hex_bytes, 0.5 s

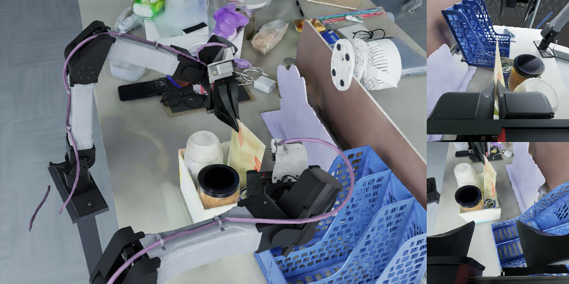R 125 778 761, -8 28 96, 100 -1 9, 87. L 59 813 1021, 45 7 -89, -89 0 -45, 3. Camera 1034, 0 65 76, 100 0 0

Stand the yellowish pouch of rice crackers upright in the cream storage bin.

8008008008008008000008028037FB7F88067F1FFF
